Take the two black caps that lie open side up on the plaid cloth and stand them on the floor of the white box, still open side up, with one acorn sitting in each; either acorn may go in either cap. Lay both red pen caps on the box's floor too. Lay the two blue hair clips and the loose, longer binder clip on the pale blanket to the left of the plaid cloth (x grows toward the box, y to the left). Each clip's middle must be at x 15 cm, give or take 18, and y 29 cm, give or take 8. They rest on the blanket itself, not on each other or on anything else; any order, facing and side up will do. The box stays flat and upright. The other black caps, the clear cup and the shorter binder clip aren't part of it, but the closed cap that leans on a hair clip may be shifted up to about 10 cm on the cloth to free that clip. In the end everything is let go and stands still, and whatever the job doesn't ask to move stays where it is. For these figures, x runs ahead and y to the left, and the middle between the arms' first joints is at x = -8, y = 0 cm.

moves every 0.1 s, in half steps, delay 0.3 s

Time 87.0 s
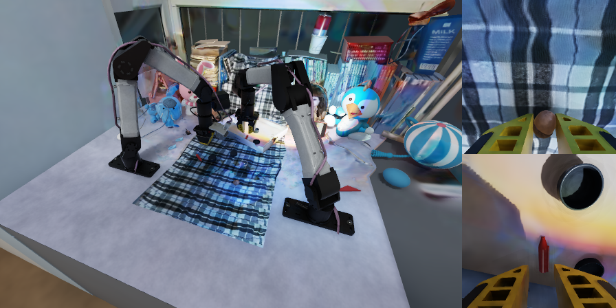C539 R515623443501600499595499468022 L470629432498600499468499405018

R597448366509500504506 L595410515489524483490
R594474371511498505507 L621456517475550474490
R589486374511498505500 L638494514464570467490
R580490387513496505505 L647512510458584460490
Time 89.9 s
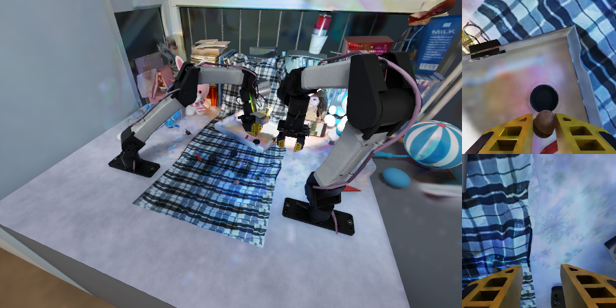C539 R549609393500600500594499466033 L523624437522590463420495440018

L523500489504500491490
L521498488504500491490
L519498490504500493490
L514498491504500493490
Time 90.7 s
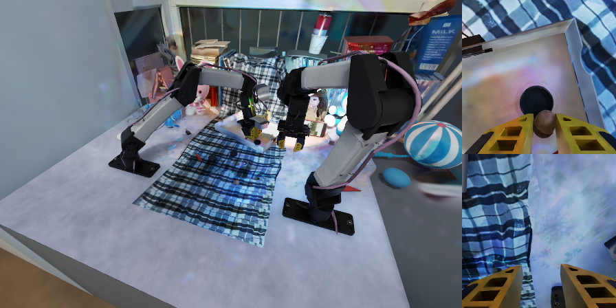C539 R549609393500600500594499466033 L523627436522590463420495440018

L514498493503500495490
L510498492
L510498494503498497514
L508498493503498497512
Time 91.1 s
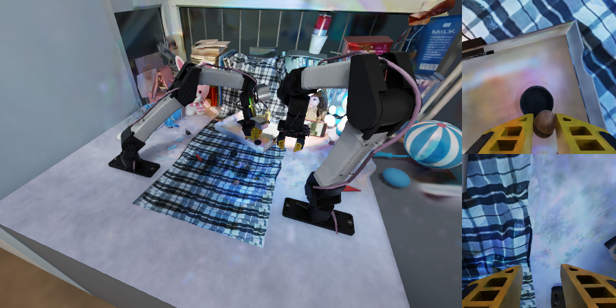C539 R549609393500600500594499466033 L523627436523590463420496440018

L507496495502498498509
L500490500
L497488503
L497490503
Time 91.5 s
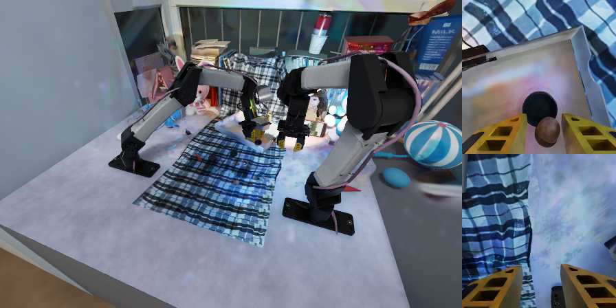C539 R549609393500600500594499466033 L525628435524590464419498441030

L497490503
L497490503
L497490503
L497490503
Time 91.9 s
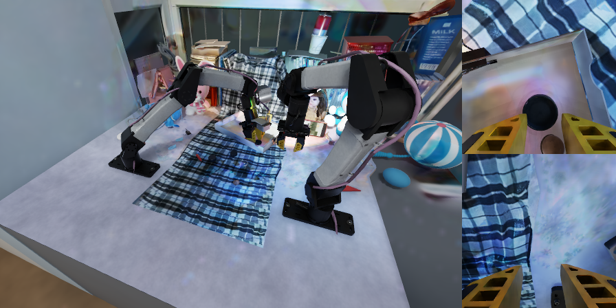C539 R549609393500600500594499466033 L525628434525590464420498440030

L497490503
L498492502
L500492502
L502496502
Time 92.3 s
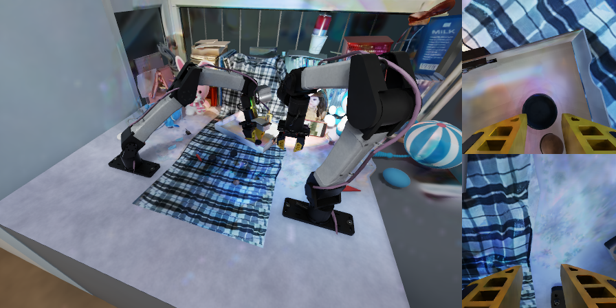C539 R549609393500600500594499466033 L525628435524590464420498440030

hold
hold
hold
hold
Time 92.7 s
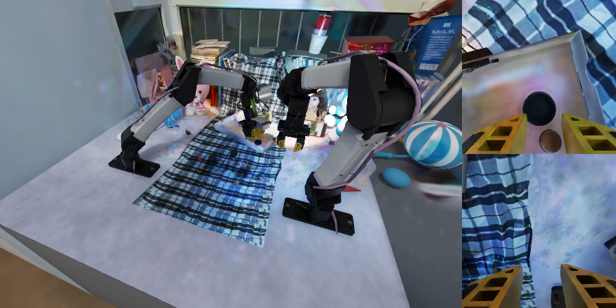C539 R549609393500600500594499466033 L525627435524590465420498440030

R485500495 L500484502
R468500487 L500464500
R429500468 L480434498
R398500453 L457416492
R372498441500506502500 L406426481510502510500
R364498437500514502500 L368444475523504517500
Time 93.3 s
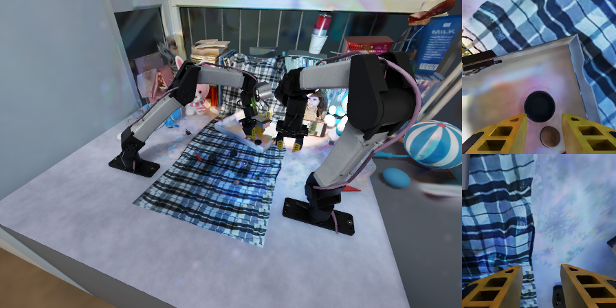C539 R546610392501600500595499468033 L525624435525590465420499440030

R360500438500518502500 L342476475537506527500
R354504445500522502500 L344496484549508529500
R372520457502522502500 L365512491549508529494
R391536466501522504500 L382518494547508527494
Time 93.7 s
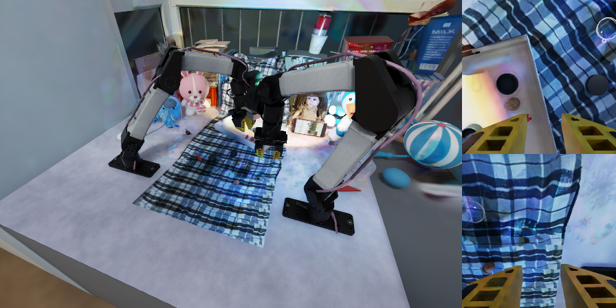C539 R527610382502600499597498475033 L509611431519593469420497439030

R425538479501520504500 L417518504538504521500
R443532489501516504500 L439516509529502517500
R462518498501512504500 L473512512519500508500
R475510501501508504500 L488514510511498507500
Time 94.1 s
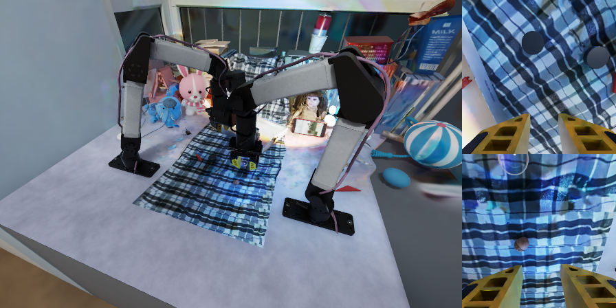C539 R508614373503600499596497471033 L486609426504599489418497443024

R484504500 L497514505507498504500
R488504499 L498512502
R490504500 L498512500
R490504498 L498512500
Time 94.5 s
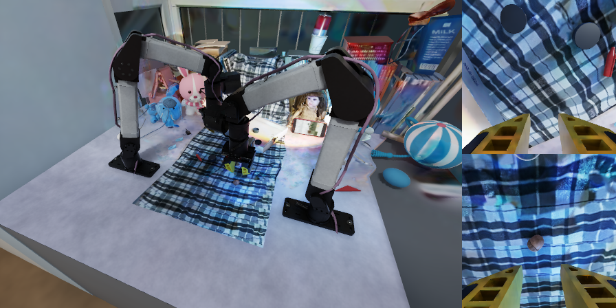C539 R504617372501600500594499466033 L481609427500600499418499443024

R492504498 L498510500
R494500499 L500508500
R494498501 L500506500
R494496501
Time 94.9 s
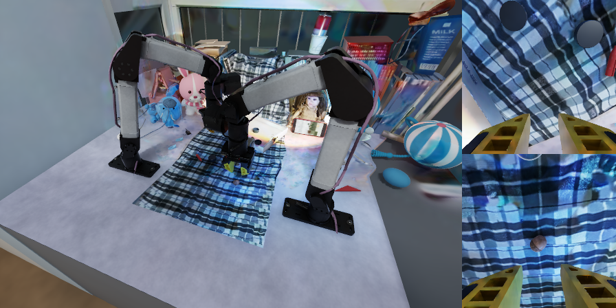C539 R503617372501600500594499465033 L481610427499600500418500443024

R496498499
hold
hold
hold
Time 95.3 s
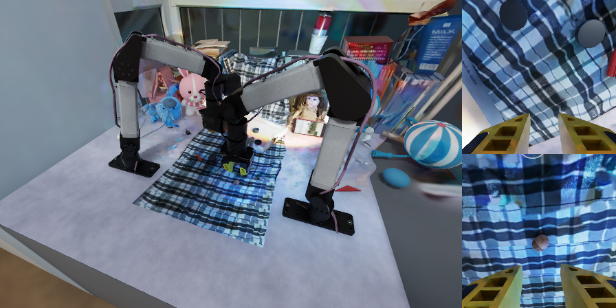C539 R502617372501600500594499465033 L481611427499600501418500443024

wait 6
R502520498
R502538498
R504558499
R505570497
R500560500
R495548503
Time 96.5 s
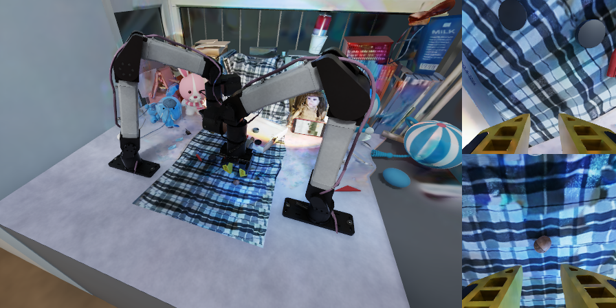C539 R502620372500600500594500465033 L481611427499600501418500443024

R493528505
R497516503
R502508500
R505508497
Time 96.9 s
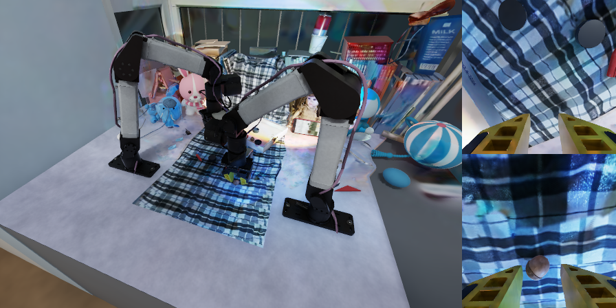C539 R503628372502600499594498465033 L481611427499600501418500443024

R507508497
R509506496
R509506498
R504502499
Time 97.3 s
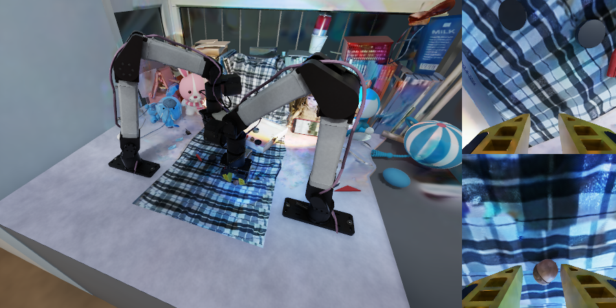C539 R502629372500600500594500465033 L481611427499600501418500443024

hold
hold
R500498500500500500478
R500498500500500500478
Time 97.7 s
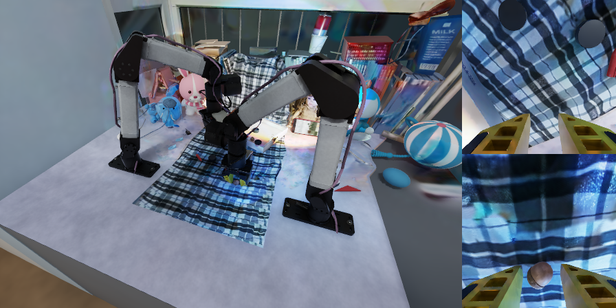C539 R503630372501600500594499465033 L481611427499600501418500443024

R500498500500500500487
R500498500500500500491
R500498500500500500491
R500498500500500500491
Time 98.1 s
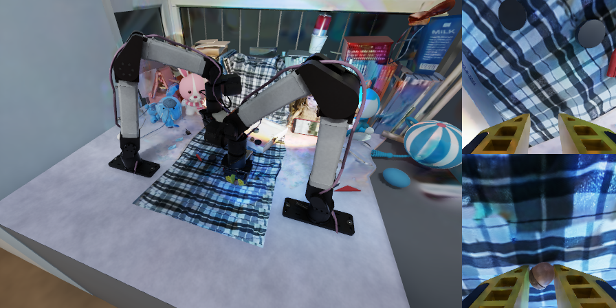C539 R503630372501600500594499465020 L481611427499600501418500443024

R500476500 L482500500
R500454500 L463500500
R504418517 L418498502500502500500
R505388534 L390482506502504492500
R522394577 L381472510503504488500
R545418610 L389472510505506487500
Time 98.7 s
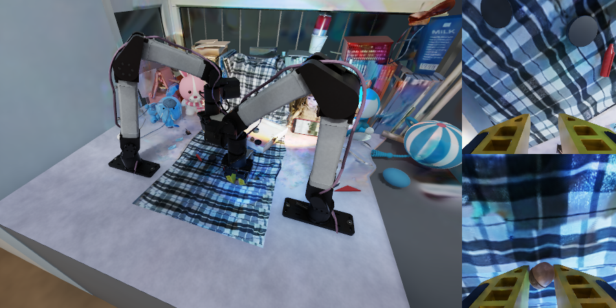C539 R503628372502600499594498465020 L476614426494600499418495443024

R563456639497494495490 L427482498505508489500
R565484652495490493490 L450490485502508492500
R559502659493484492490 L509492469501508494500
R554504662495482495490 L548492457501506496500
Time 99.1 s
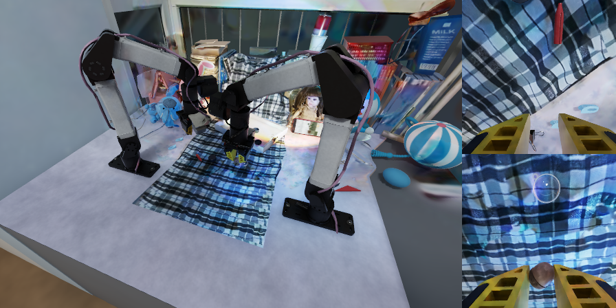C539 R504612386497600502592503461020 L457612426496600499418496442024

R551498665498482498490 L582496444501504494500
R551496665498484500490 L600500444501498494500
R554498664498484498490 L571514448502492492500
R555502660497486497490 L541526454502490490500
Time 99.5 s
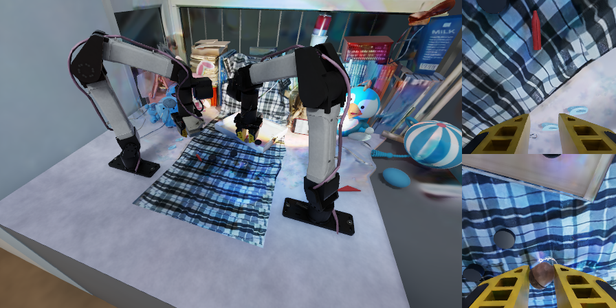C539 R514612414500600500591500459020 L456612420496600499415496448024

R552522634495486497490 L510526465502488490500
R547538611493488496490 L495526474502490492500
R537546564489488495490 L503510488500490490500
R527546537489490495490 L511496496501492488500
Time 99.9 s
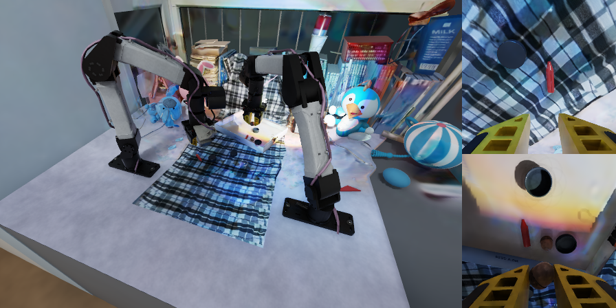C539 R522612444499600503592503461020 L465616411495600500414496450024

R517528508491492496490 L516486502501494486500
R510512500494494499490 L514486501501496488500
R507504497 L512486501500498490500
R506502501 L510486500500498490500
